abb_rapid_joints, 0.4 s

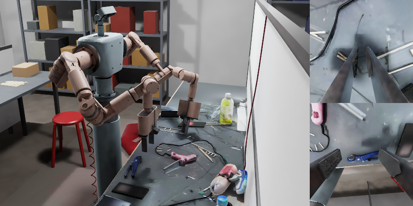R joints -39 57 57 -95 56 120 37, 432 -362 125, 0 1 -100, -1 -100 -1, 81. L joints -137 -101 143 -56 -49 80 69, 508 46 36, -7 -39 -92, -90 43 -11, 15. Camera 950 -1675 861, -32 88 -34, 94 34 0
T_ROB_R: MoveAbsJ [-39.0,57.0,56.6,-95.3,56.2,120.4,36.9], vmax, fine, tool0;
T_ROB_R: g_MoveTo 81.1;
T_ROB_L: MoveAbsJ [-137.0,-100.7,142.8,-55.7,-48.8,79.6,68.8], vmax, fine, tool0;
T_ROB_L: g_MoveTo 14.7;

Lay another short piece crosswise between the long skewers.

T_ROB_R: g_MoveTo 82.0;
T_ROB_L: MoveAbsJ [-143.5,-107.9,140.8,-34.8,-50.6,73.5,82.5], vmax, fine, tool0;
T_ROB_L: g_MoveTo 13.3;
